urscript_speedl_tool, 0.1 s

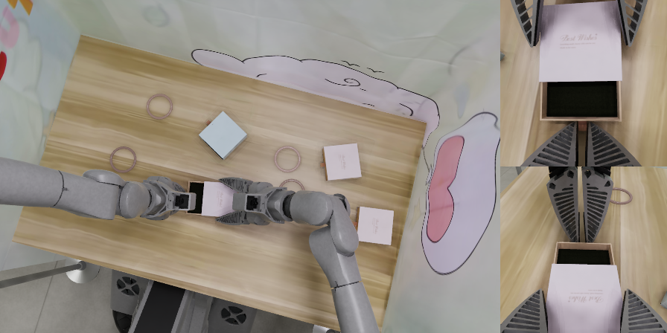R -74 1157 66, -67 73 10, 8 -6 100, 92. L -183 1176 74, 21 98 7, -7 9 -99, 9. Camera 1198, 0 99 13, 100 0 0

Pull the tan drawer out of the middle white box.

speedl(in_tool([-0.005, 0.001, -0.004, 0.00, 0.00, 0.00]), a=5) # right
rq_move(66) # right
speedl(in_tool([0.000, 0.000, 0.000, 0.00, 0.00, 0.00]), a=5) # left
rq_move(241) # left
